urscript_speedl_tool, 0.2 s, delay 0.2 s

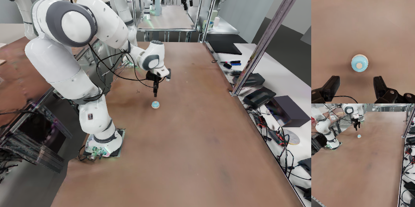R 5 630 717, 0 100 0, -10 0 -99, 63. Camera 776, 0 72 69, 100 0 0

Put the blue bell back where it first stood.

halt
